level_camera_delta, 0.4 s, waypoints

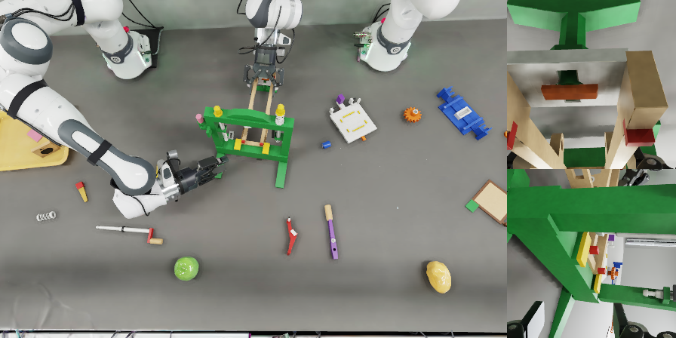R -136 955 342, 84 26 48, 23 -97 13, 60. L -8 980 620, -11 70 -71, 99 -1 -16, 77. Camera 1061, -4 95 32, 100 4 0

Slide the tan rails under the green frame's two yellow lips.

R500501500501499500501 L496501474497500500460
